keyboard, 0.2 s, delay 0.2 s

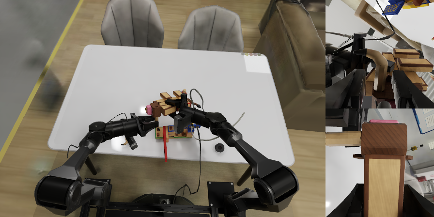R 27 705 420, -79 33 52, 1 -84 54, 31. L -34 717 362, 93 21 31, -38 49 78, 29. Camera 960, 0 86 51, 100 0 0

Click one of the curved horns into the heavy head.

R> x31 L> a7 r2 s2
